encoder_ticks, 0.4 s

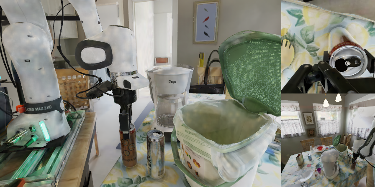R joints 11 -4 -33 -173 -14 170 4, 285 -92 135, 0 0 -100, 20 98 0, 58. Camera 260 -623 423, 14 95 -27, 99 -16 -4
2173,2007,1668,83,1887,3983,2094,58

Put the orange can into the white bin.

2143,1942,1674,82,1810,3920,2145,57
